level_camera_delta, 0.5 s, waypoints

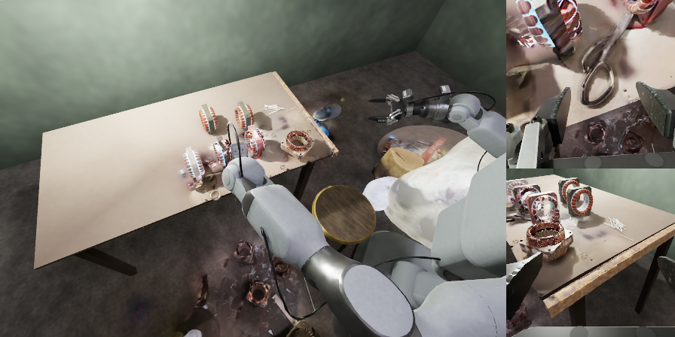R 454 654 698, -92 28 26, 27 0 96, 100. L -42 740 457, -7 85 53, 99 0 14, 60. Camera 825, 0 84 54, 100 0 0

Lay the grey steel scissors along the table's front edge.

L491568546500488500499
